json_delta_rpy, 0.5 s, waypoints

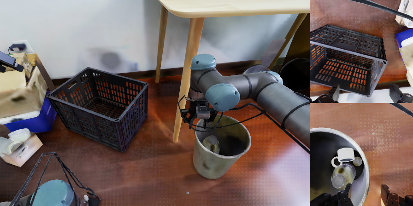R 386 -78 293, 2 -11 -99, -17 98 -11, 55. L 284 636 525, 52 -13 -84, -2 99 -17, 88. Camera -109 -14 850, 72 18 -67, 25 -97 0

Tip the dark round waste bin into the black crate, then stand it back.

{"right": {"position": {"x": -2.1, "y": -3.8, "z": -79.9}}, "left": {"position": {"x": 0.1, "y": -0.2, "z": -0.3}, "rotation": {"roll": 0.1, "pitch": 0.1, "yaw": 0.0}}}
